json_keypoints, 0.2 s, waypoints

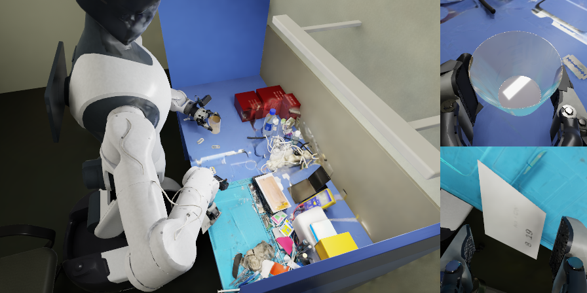R 182 -280 30, 6 3 -100, 61 -79 1, 74. L 332 173 60, 69 -68 -25, -71 -71 -1, 68. Camera 116 -694 935, 17 62 -76, 96 -27 0
{"right": {"points": [174.9, -283.4, 149.4, 153.6, -242.3, 29.1, 211.3, -317.0, 30.3]}, "left": {"points": [249.8, 254.8, 89.8, 301.0, 141.7, 59.4, 363.3, 204.1, 60.0]}}

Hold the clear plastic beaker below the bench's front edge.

{"right": {"points": [142.9, -294.1, 150.0, 132.6, -245.5, 30.8, 199.3, -313.8, 35.5]}, "left": {"points": [181.1, 252.9, 91.3, 238.7, 146.1, 61.4, 288.0, 195.3, 61.6]}}
